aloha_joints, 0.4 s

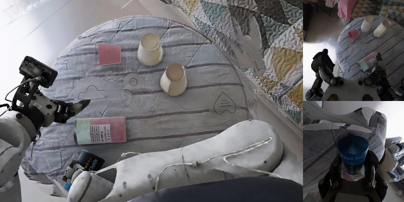R joints -22 -102 -22 -77 -67 -33 55, 253 200 31, 23 27 -94, 49 80 35, 70. L joints 87 -74 -94 -116 60 -29 -59, 448 202 195, 66 -46 -59, -57 -82 0, 121. Camera 192 28 1028, 24 -2 -97, -10 -99 0
[1.520, -1.300, -1.645, -2.030, 1.046, -0.512, -1.022, 1.00, -0.379, -1.784, -0.392, -1.351, -1.171, -0.574, 0.958, 0.58]

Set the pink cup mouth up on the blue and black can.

[1.520, -1.300, -1.645, -2.030, 1.046, -0.512, -1.022, 1.00, -0.341, -1.677, -0.339, -1.499, -1.142, -0.539, 0.946, 0.38]
